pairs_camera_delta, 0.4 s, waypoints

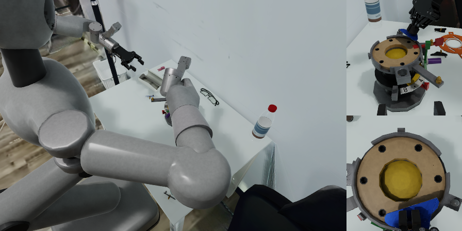R 27 -77 939, 13 10 99, 96 23 -15, 5. L -169 -236 999, 79 61 -9, -56 65 -52, 50. Camera 878, 0 -63 -78

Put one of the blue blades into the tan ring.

R: position x=-10 y=-1 z=+9 rotation rx=+0.0 ry=+0.0 rz=-0.7 grip=-5 | L: position x=+1 y=+0 z=-1 grip=+1
